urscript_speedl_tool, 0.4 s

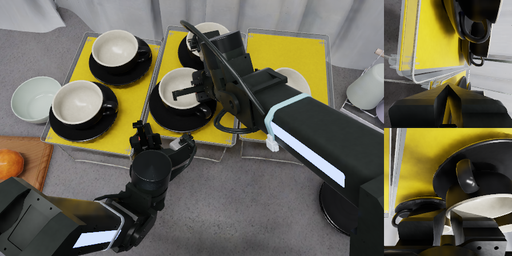R 20 550 374, -25 75 62, -95 -7 -30, 7. L -110 599 290, -12 33 94, -5 -94 33, 0. Camera 752, -2 90 43, 100 2 0

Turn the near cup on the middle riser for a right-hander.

speedl(in_tool([-0.030, 0.015, 0.034, -0.86, 0.08, -0.90]), a=5) # right
rq_move(255) # right
speedl(in_tool([0.000, 0.000, 0.000, 0.00, 0.00, 0.00]), a=5) # left
rq_move(255) # left
